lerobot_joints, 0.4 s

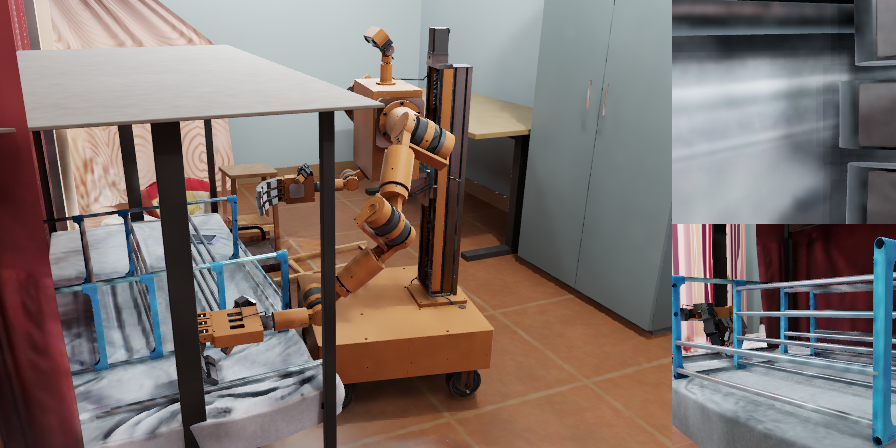R joints 54 -69 -85 -94 19 -27 90, 321 -323 216, -5 99 12, -59 -12 80, 114, tips -130 -31 146, -226 -161 109, -204 -194 105, -175 -219 94. L joints -117 -42 -25 56 93 -43 8, 624 599 39, -8 -24 -97, 63 75 -23, 35, tips -135 61 127, -130 103 125, -106 129 125, -82 153 111. Torso joints 358. Base. Camera 591 2127 964, -17 -92 -34, -98 18 0
{"right_j1.pos": 54.4, "right_j2.pos": -68.8, "right_j3.pos": -85.1, "right_j4.pos": -93.8, "right_j5.pos": 19.0, "right_j6.pos": -27.4, "right_j7.pos": 89.8, "right_grip.pos": 100, "right_thumb_x.pos": -130.4, "right_thumb_y.pos": -30.8, "right_thumb_z.pos": 146.5, "right_index_x.pos": -225.6, "right_index_y.pos": -161.2, "right_index_z.pos": 109.3, "right_middle_x.pos": -203.7, "right_middle_y.pos": -194.2, "right_middle_z.pos": 105.2, "right_ring_x.pos": -174.5, "right_ring_y.pos": -219.2, "right_ring_z.pos": 93.9, "left_j1.pos": -117.3, "left_j2.pos": -41.9, "left_j3.pos": -24.7, "left_j4.pos": 56.3, "left_j5.pos": 93.4, "left_j6.pos": -43.3, "left_j7.pos": 8.0, "left_grip.pos": 29, "left_thumb_x.pos": -135.1, "left_thumb_y.pos": 61.5, "left_thumb_z.pos": 126.7, "left_index_x.pos": -130.3, "left_index_y.pos": 102.8, "left_index_z.pos": 125.1, "left_middle_x.pos": -105.5, "left_middle_y.pos": 128.6, "left_middle_z.pos": 124.9, "left_ring_x.pos": -81.8, "left_ring_y.pos": 152.7, "left_ring_z.pos": 111.2, "t1.pos": 358.0, "forward.pos": 0.0, "left.pos": 0.0, "turn_left.pos": 0.0}

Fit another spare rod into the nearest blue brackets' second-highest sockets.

{"right_j1.pos": 54.4, "right_j2.pos": -68.9, "right_j3.pos": -85.1, "right_j4.pos": -93.8, "right_j5.pos": 19.0, "right_j6.pos": -27.4, "right_j7.pos": 89.8, "right_grip.pos": 100, "right_thumb_x.pos": -131.2, "right_thumb_y.pos": -31.4, "right_thumb_z.pos": 146.0, "right_index_x.pos": -224.9, "right_index_y.pos": -160.8, "right_index_z.pos": 109.7, "right_middle_x.pos": -203.4, "right_middle_y.pos": -194.0, "right_middle_z.pos": 105.3, "right_ring_x.pos": -174.0, "right_ring_y.pos": -218.9, "right_ring_z.pos": 94.2, "left_j1.pos": -114.6, "left_j2.pos": -39.4, "left_j3.pos": -24.7, "left_j4.pos": 61.6, "left_j5.pos": 90.5, "left_j6.pos": -45.5, "left_j7.pos": 11.6, "left_grip.pos": 28, "left_thumb_x.pos": -135.2, "left_thumb_y.pos": 61.3, "left_thumb_z.pos": 126.8, "left_index_x.pos": -130.1, "left_index_y.pos": 102.7, "left_index_z.pos": 125.1, "left_middle_x.pos": -105.3, "left_middle_y.pos": 128.4, "left_middle_z.pos": 124.9, "left_ring_x.pos": -83.6, "left_ring_y.pos": 154.2, "left_ring_z.pos": 109.0, "t1.pos": 358.0, "forward.pos": 0.0, "left.pos": 0.0, "turn_left.pos": -0.1}
